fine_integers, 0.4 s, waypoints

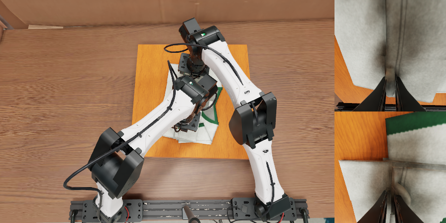R 459 -24 105, 10 17 -98, -19 -96 -19, 11. L 265 20 114, -4 14 -99, -28 -95 -12, 11. Camera 45 32 888, 33 3 -94, -2 -100 -4
45935,-2377,10518,-29436,2971,-1271,1140,26452,2031,11358,-29803,4153,817,1128

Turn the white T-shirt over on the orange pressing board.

45869,-2525,13499,-27961,2924,-1325,0,27167,1521,14120,-29272,3987,-77,0
